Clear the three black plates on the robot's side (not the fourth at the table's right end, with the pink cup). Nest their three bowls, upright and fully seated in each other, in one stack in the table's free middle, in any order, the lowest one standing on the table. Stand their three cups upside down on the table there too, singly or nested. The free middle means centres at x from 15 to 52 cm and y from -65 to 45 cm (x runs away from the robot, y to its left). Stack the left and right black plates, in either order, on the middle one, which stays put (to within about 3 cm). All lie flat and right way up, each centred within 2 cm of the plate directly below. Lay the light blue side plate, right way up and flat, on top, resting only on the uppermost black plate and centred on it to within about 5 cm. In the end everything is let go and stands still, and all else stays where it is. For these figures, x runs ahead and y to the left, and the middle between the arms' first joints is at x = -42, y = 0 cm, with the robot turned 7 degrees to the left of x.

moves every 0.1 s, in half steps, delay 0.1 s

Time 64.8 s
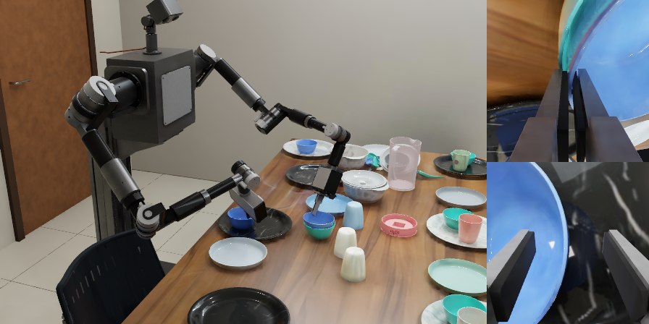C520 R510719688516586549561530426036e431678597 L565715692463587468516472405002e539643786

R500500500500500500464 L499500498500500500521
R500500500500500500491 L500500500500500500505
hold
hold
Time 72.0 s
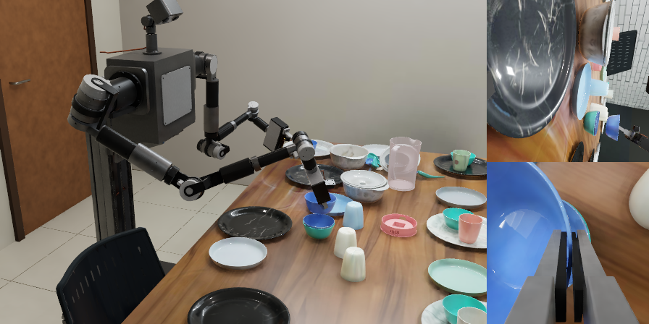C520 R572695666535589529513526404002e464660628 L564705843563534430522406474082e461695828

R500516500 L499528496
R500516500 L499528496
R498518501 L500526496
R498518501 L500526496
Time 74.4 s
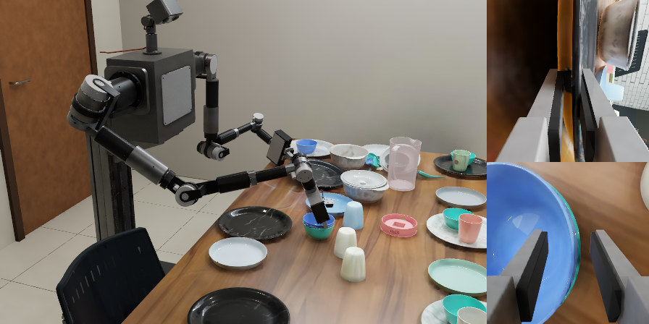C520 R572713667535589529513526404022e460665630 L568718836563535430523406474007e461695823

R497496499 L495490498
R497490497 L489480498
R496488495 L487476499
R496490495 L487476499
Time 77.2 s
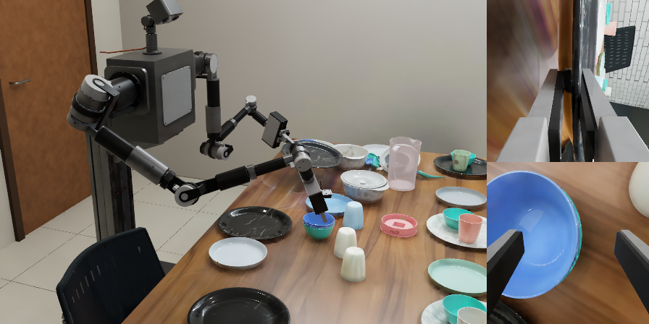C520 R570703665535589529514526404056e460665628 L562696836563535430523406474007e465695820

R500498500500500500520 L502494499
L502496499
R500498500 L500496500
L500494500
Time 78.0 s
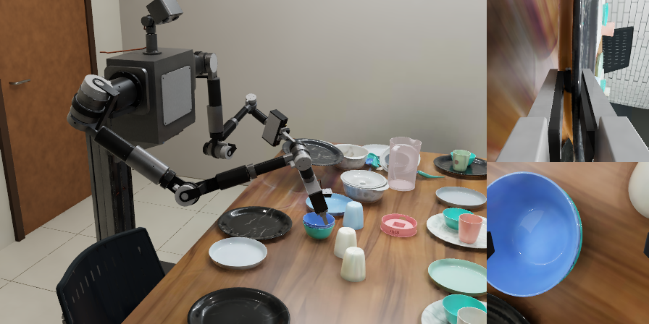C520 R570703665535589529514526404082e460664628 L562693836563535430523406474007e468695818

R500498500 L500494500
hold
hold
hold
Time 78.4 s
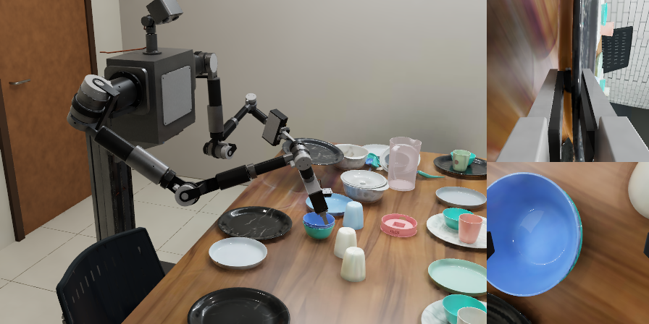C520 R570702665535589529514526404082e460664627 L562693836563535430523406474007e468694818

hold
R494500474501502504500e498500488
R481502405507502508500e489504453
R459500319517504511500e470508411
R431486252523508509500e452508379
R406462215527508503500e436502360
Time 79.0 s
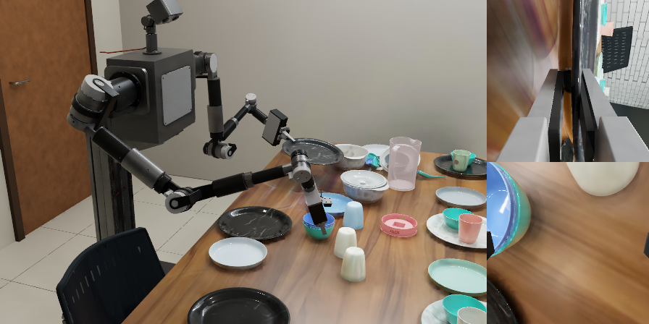C520 R563701639530588537510535407082e456664614 L562693836563535430523406474007e468694818

R380438203528506494500e422492352
R366416217523506483500e412484360
R362408257516506479500e414480381
R380418321509504479500e427478410
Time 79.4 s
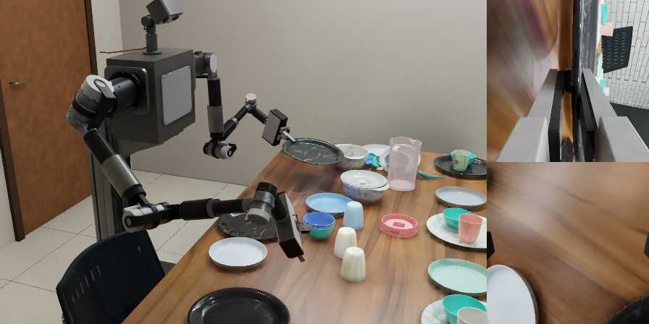C520 R536686580537578551512551415082e441663587 L562693836563535430523406474007e468694818

R424446392503502486500e454484447
R471480458e483492479
R496496491
hold
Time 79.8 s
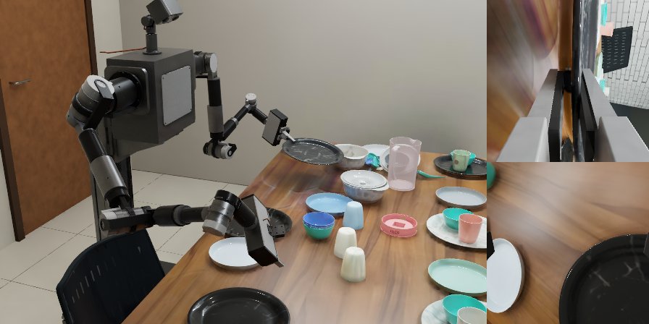C520 R523677561543573553515552416082e431661575 L562693836563535430523406474007e468694818

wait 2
R479520489511506502500e481510496
R424566458538522509500e436528488
R359610421565542518500e384540478
R313620396578556519500e351538473
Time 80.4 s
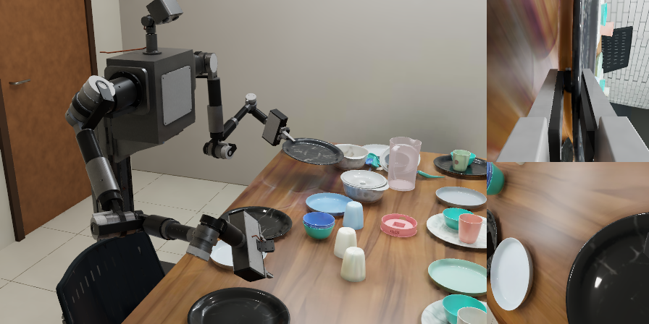C520 R512686555547563562504568427082e422664574 L562693836563535430523406474007e468694818

R295600390575560516500e343524474
R315568402560554511500e362508480
R377538436534536506500e412500489
R449514472514514503500e466498494
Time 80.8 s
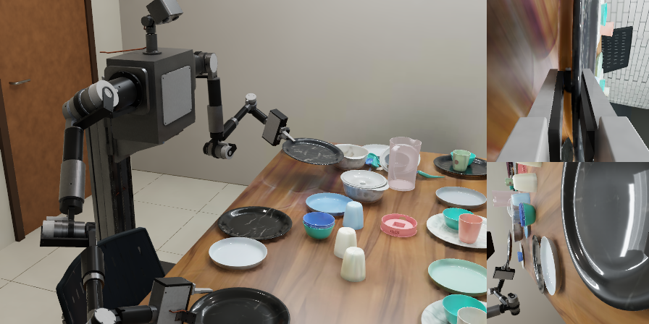C520 R474704534568536564476593473082e395668569 L562693836563535430523406474007e468694818

R490504495
hold
hold
hold
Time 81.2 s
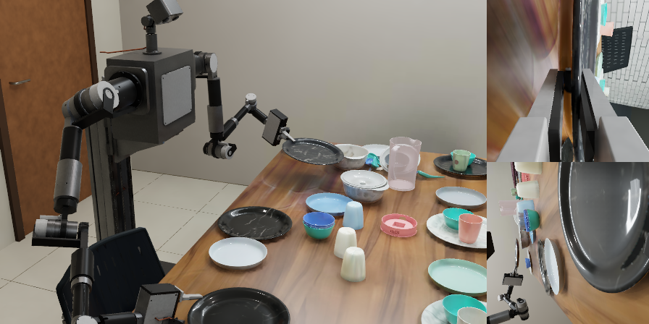C520 R470705532570535562474594477082e391668569 L562693836563535430523406474007e468694818

L504500494e500500500
L512500481499506498494e505500502
L519498461499514496494e511500506
L528496440499520496494e514498510
L533496419498526494494e519498510
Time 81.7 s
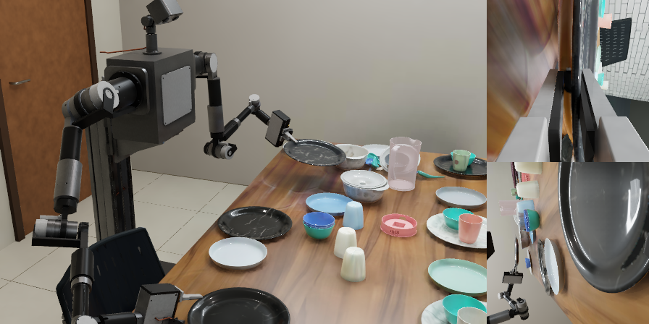C520 R470705532570535562474594477082e391668569 L565693830558533426520406474007e470694819

L535496401498532494494e523498510
L531496385496536495494e527496513
L524496373496540495494e528496513
L513498360499542496494e531494514
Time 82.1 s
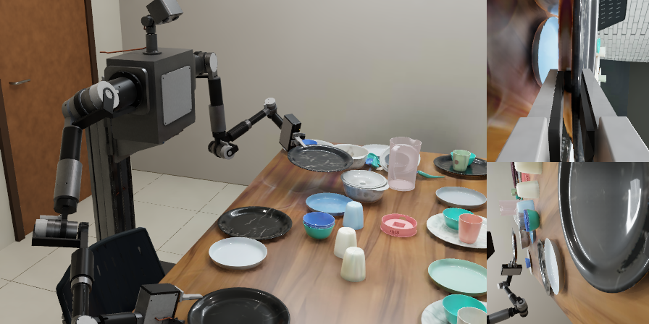C520 R470705532570535562474594477082e391668569 L572692807540529413510404472007e475694821

L502500354499544496494e532494511
L487506347499546496494e536494510
L474510347500546496494e536492510
L458514351501548497494e538492509
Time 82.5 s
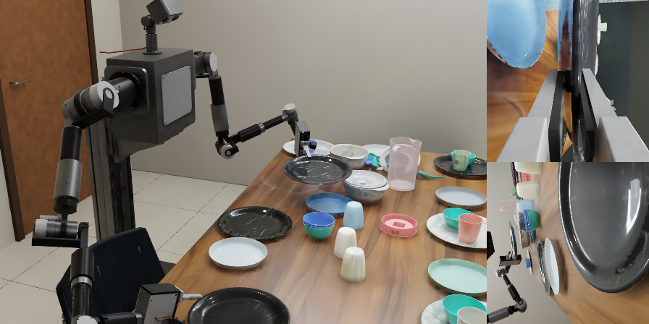C520 R470705532570535562474594477082e391668569 L572692775510528404497404472007e482692824

L444520359503546501494e539490507
L433526369504544500494e536490505
L421530382504544500494e534490506
L416532397505540502494e533490502
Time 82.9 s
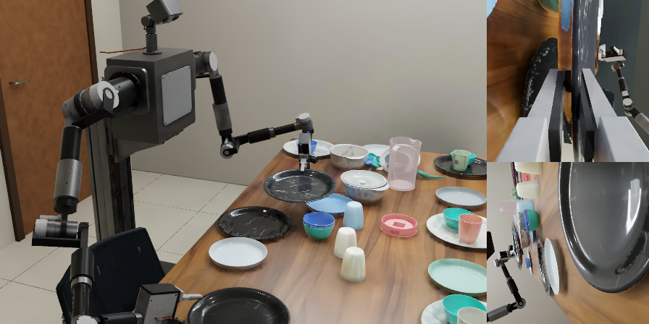C520 R470705532570535562474594477082e391668569 L559697746477529407488405473007e489690825

L416536414507538502494e530490501
L415536430507534502494e528490500
L421536444505530502494e522492500
L430532458504526500494e519492499
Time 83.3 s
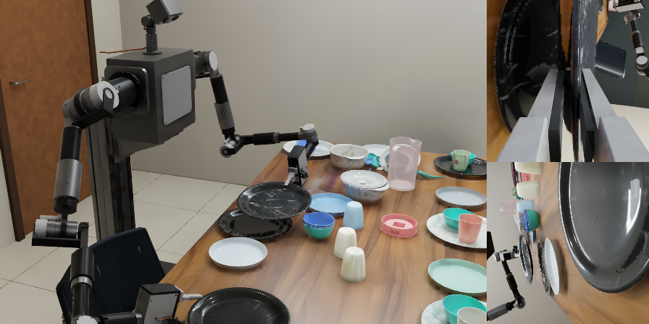C520 R470705532570535562474594477082e391668569 L542705728453532418482405473007e496688825

L444526470506518500494e515494501
L458520480504514500494e511496500
L475512490503508501494e507498497
L492504497e502500499
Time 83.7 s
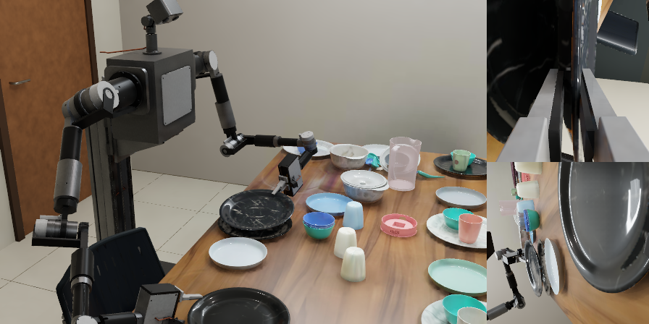C520 R470705532570535562474594477082e391668569 L531710722443535426479406472007e499687825

hold
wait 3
R500510500 L500508500
R501522502 L500516500
R503526501 L500518500
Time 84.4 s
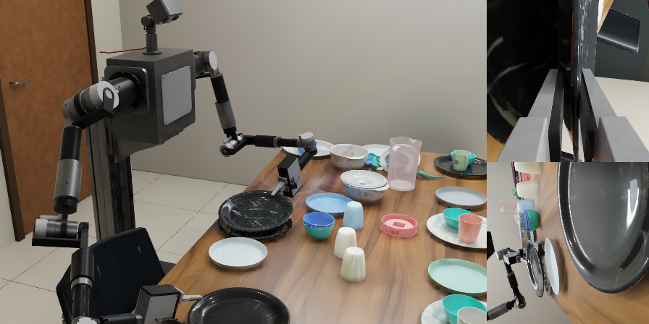C520 R470706532570534563474594478082e391668569 L531711722443535426479406472006e499687825

R503528501 L500518500
R503526501 L500518500
R503524501 L500518500
R503526503 L497512497505500496514
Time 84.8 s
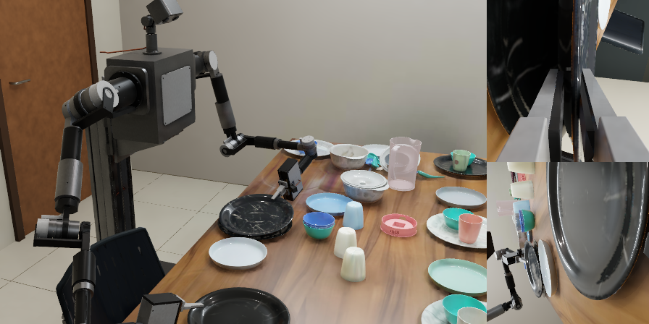C520 R471712533570534563474594478082e392667568 L531715723443535426479407472006e499687825

R507526506 L496504495510500492512
R512518510 L493502494510502492516
R516514513 L493504494512502491513
R517510517 L493504492512500491517
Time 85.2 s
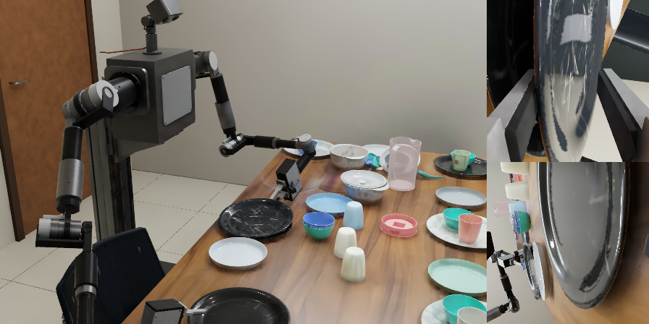C520 R472717534570534562474594478082e394667568 L530716721445543429474410466030e499687825

R520504518 L493504492512500491514
R520504520 L493506492512500491517
R520502520 L493506492511500489514
R509500512500500500460 L501500504506500493500
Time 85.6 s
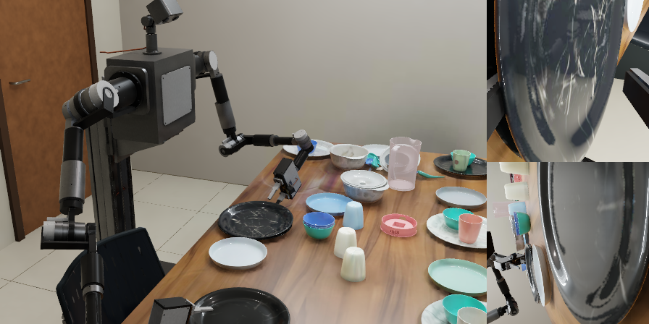C520 R477718537570534562474594477082e395670571 L529717719448553433467415458058e499687825

R498500501500500500460 L509494514
R497500497500500500460 L515492518
R497500497500500500460 L513492518
R497500497500500500475 L515494518
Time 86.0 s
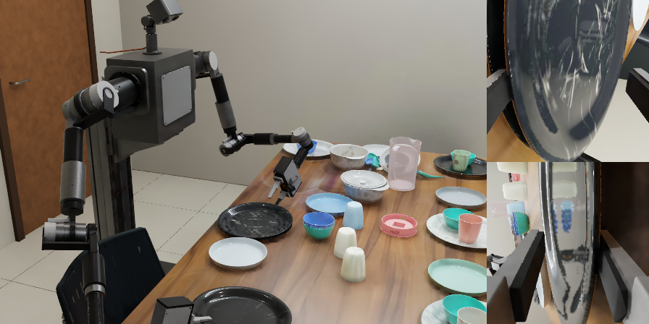C520 R477718538570535562474594477017e395671572 L530716722449555434466416457060e500687827

R496500495500500500492 L516494520
R496500495500500500495 L515492518
R497500497 L513490517
L508492510
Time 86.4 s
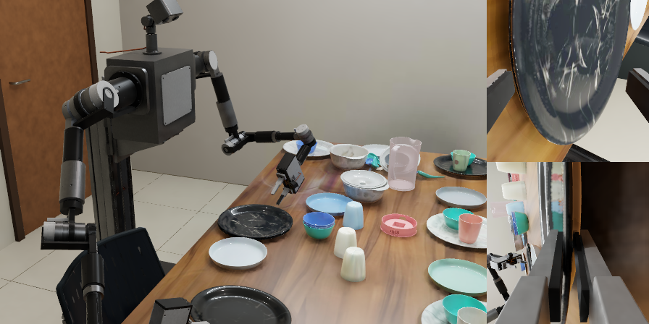C520 R476719538570535562473594477005e395670571 L533714726449555434466416457060e502686828

R499498498 L507492508
R497498497 L508490510
R497500497 L508492510
L507492508
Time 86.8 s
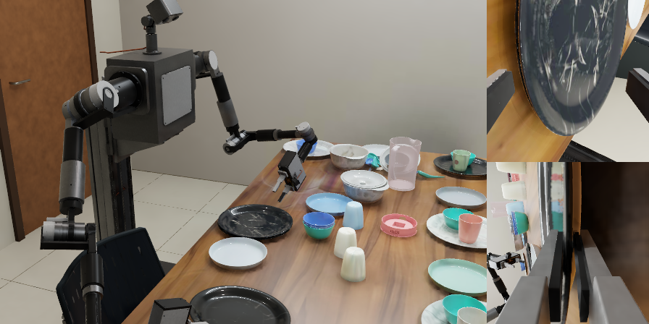C520 R476719537570535562473594477005e395670571 L535712728449555434466416457060e503685830

L507490508
L507490508
L504494505
R500488500 L505490507500500500466
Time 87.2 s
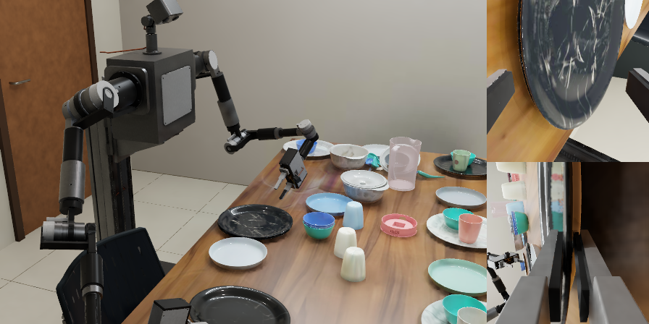C520 R476719537570535562473594477005e395670571 L536710729449555434466416457060e504684830

R500476500 L508486510500500500466
R500472500 L507480506500500500490
R500474500 L501478502
R500486500 L500486500
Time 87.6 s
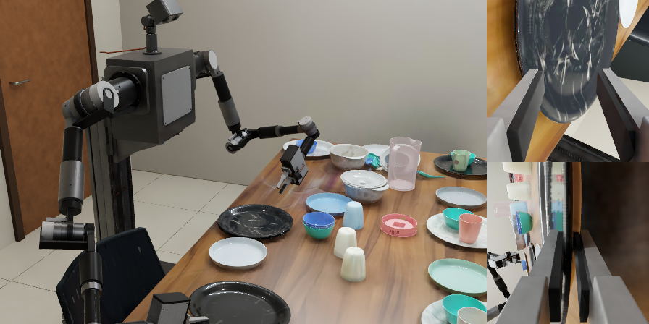C520 R476713537570535562474594477005e394670572 L537707731449555434466416457027e505684831

hold
hold
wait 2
L506504504504498500500e502500499
L524514512515488499500e500500500
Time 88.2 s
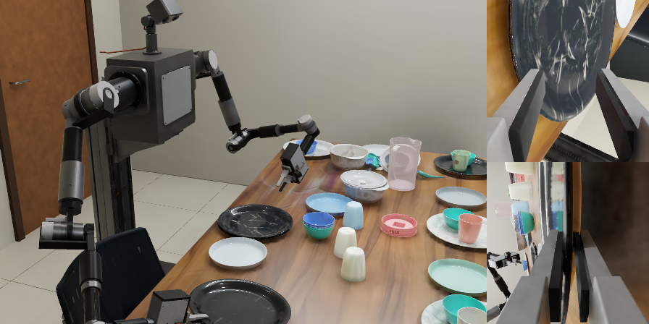C520 R476712536570535562474594477005e394670572 L537706731449555434466417456027e505683831

L545524523524476495500e498502501
L566528537534466493500e496502501
L583526550538456492500e497502499
L594520561538448492500e496502500
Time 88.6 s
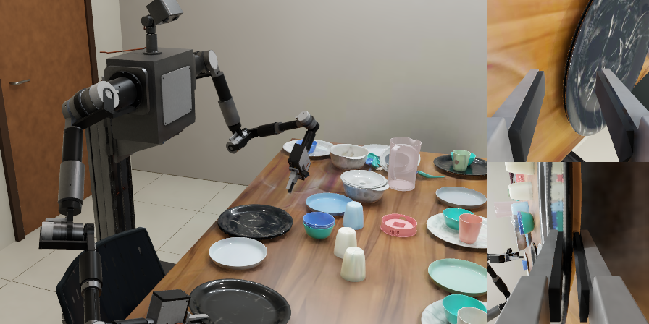C520 R476712537570535562474594477005e394670572 L550711738466571438476430433027e505683831

L599510569537442490500e496502500
L599500574532440488500e496502501
L590490573525444488500e496502501
L575486568520450490500e497502499
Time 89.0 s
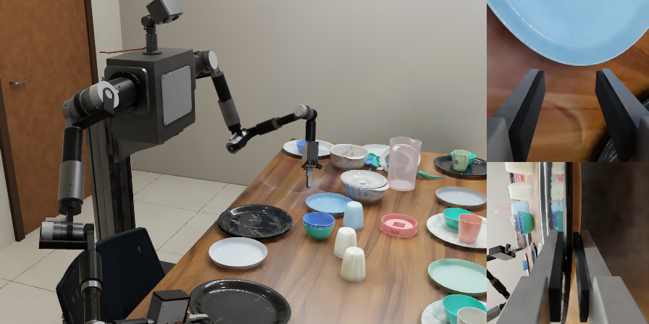C520 R476712537570535562474594477005e394670572 L571713754497587451507452413027e504684832

L557484555514460491500e496502501
L531490531506478493500e496502501
L510496509502492499500e498500501
hold
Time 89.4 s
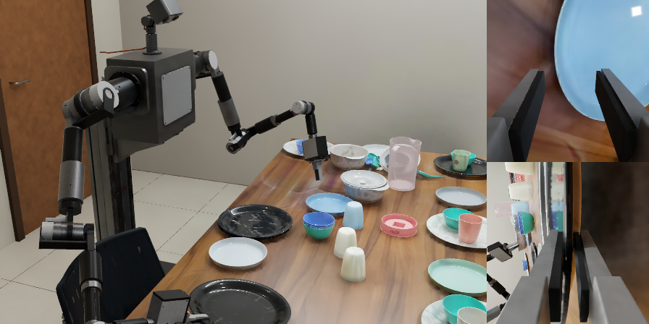C520 R476712537570535562474594477005e394670572 L582710763513591460526458413027e504684832

hold
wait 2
R507500508500498500496e505502502
R527502532502492499496e516506509
R555502567504484499496e534512517
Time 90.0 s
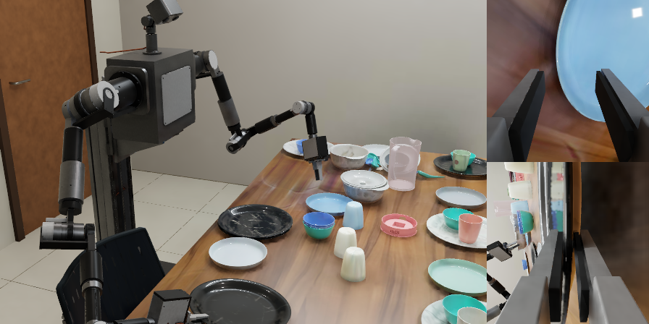C520 R477713538569535563474594477005e395671573 L582710763513591460527458413027e504684832

R581498600504478500496e550516526
R598492628506472500496e564518533
R607484658506464498496e577516539
R611474680504458499496e585512544
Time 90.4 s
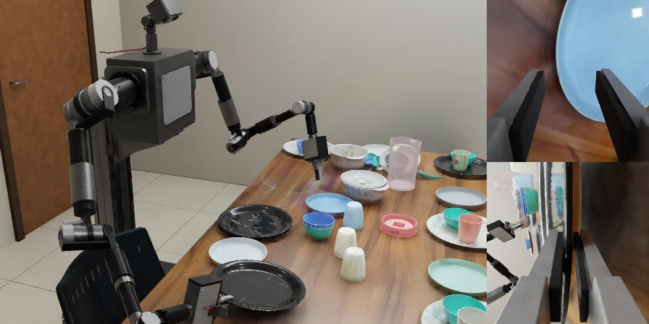C520 R495712562556532576478595477005e406674578 L582710763513591460527458413027e504684832

R607462697501454497496e592506551
R596454712499452498496e594502556
R581446717497450497496e592494557
R559444717495448498496e590488556
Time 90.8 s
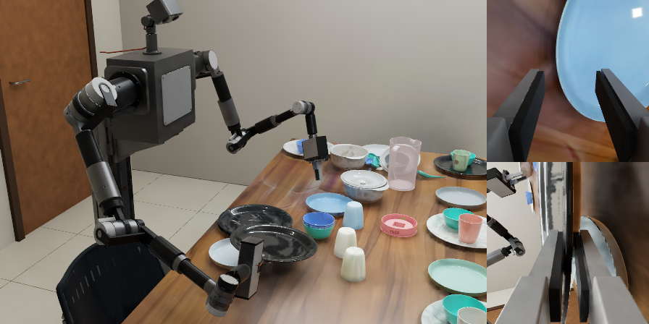C520 R517703605528530591488595472005e425675589 L582710763513591460527458413027e504684832

R537442709492450497496e585482555
R517446690490454495496e576480552
R502454668489458498496e569476546
R490464643489462498496e561474541
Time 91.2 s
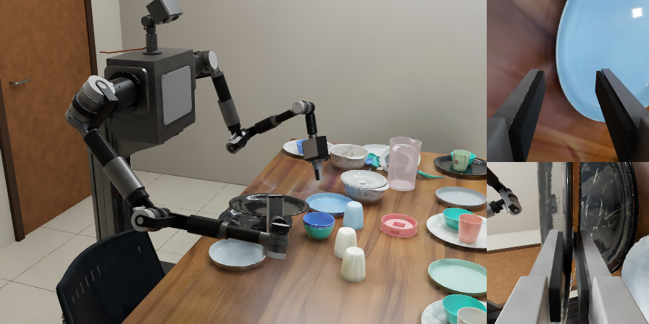C520 R523691647495536593501593464005e442672600 L582710763513591460527458413027e504684832

R485472613489468498496e547476533
R486480580490478497496e535482525
R491490544495488498496e518490514
R498496516e509494507
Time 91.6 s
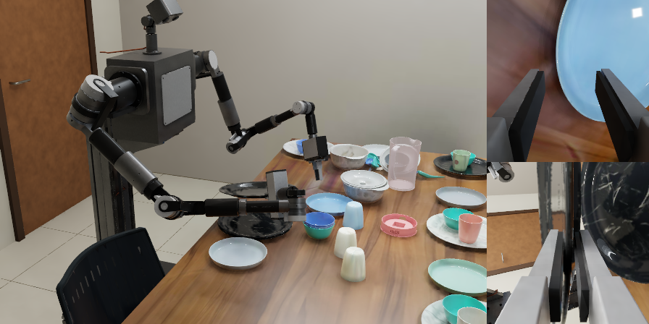C520 R521685669477542588511591459005e451668607 L582710763513591460527458413027e504684832

hold
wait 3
R500512500 L500510500
R500524500 L499520498
R498516501 L499510498
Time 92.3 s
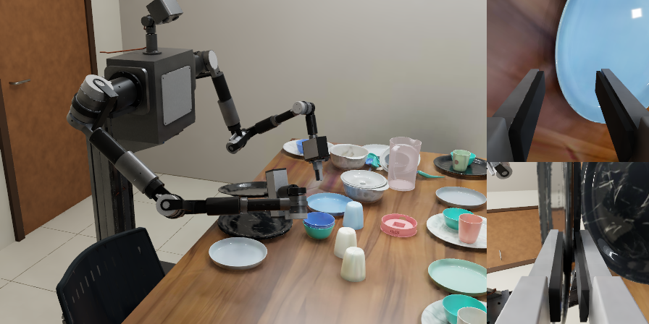C520 R521686670476543587511590459005e452667607 L582711763513591460527458413027e504684832

R498516501 L499512496
R500524500 L500520496
R500526500 L499522496
R500528500 L499522496
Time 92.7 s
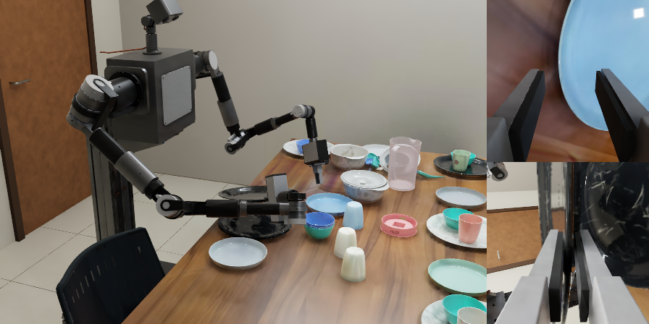C520 R521691670476543587511590459005e451668608 L582714763513591460527458413027e502685832

R500516500 L499514496
R498516501 L499512496
R498524501 L500518496
R500516500 L499514498
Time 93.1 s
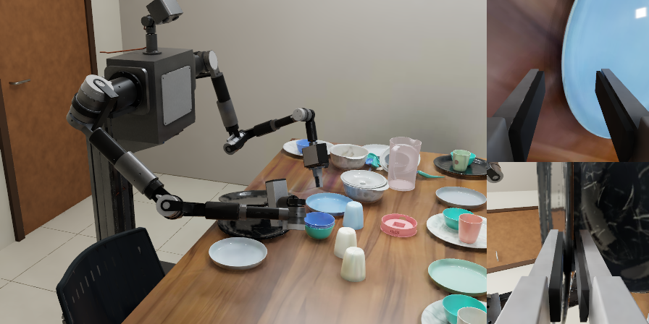C520 R521695670476543587511590459005e451669608 L582718762513591460527458413027e501685831

R500516500 L499514496
R500524500 L502518493
R500514500 L500512496
R500516500 L500512496498500501500
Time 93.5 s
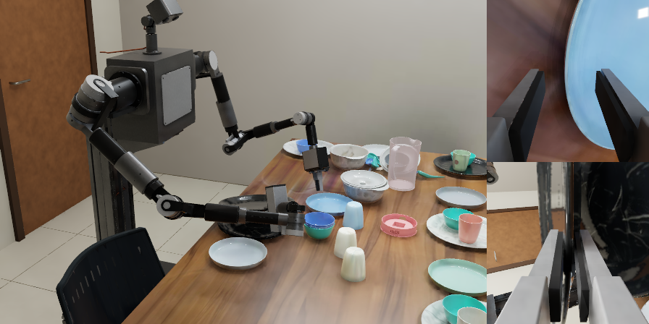C520 R521700670476543587511590459005e451669609 L582721761513591460527458413027e500686831

R500526500 L502518493
R498528501 L502520493
R498526501 L501520491
R500514500 L500512494e495504487
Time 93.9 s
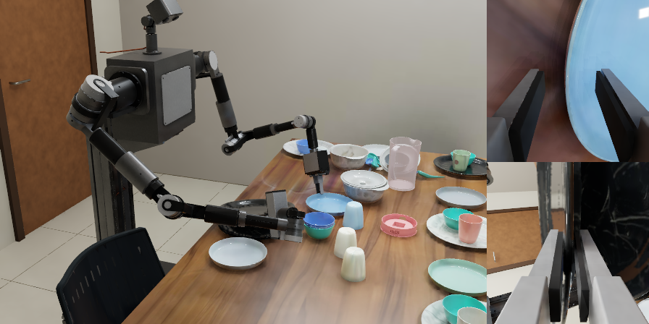C520 R521705670476543587511590459005e451669609 L583725759513591459527457414027e500686830

R500516500 L499504498500502500474
R500526500 L500500500500500500474
R498516501
R498514501
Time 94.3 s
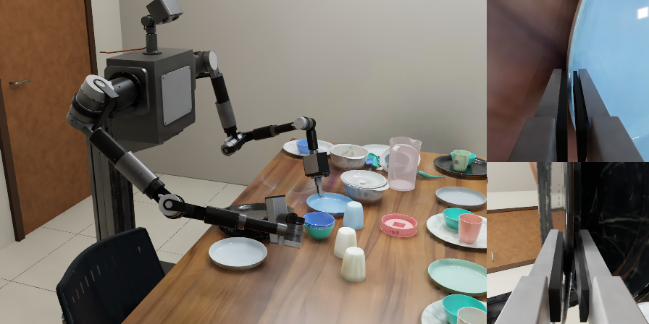C520 R521709670476543587511590459005e451669610 L582726759513590459526457413003e499687829

R500524500
R500528500e508498516
R500528500
R500516506497500499514 L497490499
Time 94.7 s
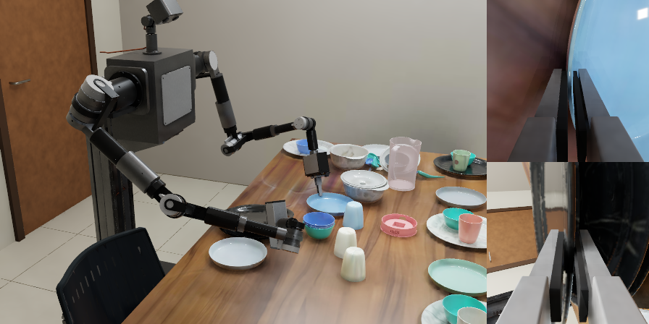C520 R521714670476543587512590458005e451669612 L582726759513590459526457413003e499687829

R498504507491500499514 L497482497
R497502508491500499518 L497478497
R497504508492500497514 L496478495
R497504508490500497517 L496478495
